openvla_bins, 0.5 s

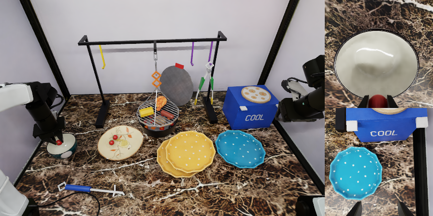R 411 30 616, 0 34 94, 100 -2 0, 45. L -410 130 723, 1 75 66, 92 -28 29, 22. Camera 659, -2 -76 -65

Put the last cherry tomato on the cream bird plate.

128 128 128 128 128 128 127 215 111 138 149 119 118 56
